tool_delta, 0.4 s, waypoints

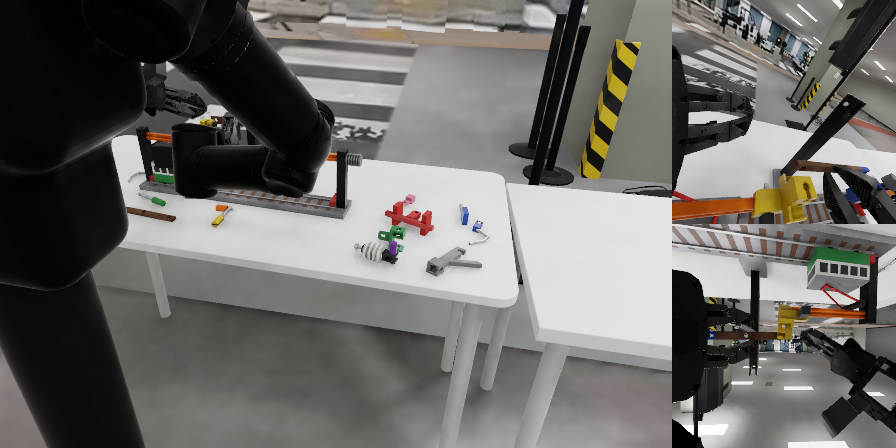R -239 367 1113, 2 -1 100, -1 -100 0, 17. L -360 372 1256, 66 42 62, 7 79 -62, 0. Camera 559, 0 50 86, 100 -1 0

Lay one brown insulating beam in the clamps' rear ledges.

R505493495500500500483 L500500500
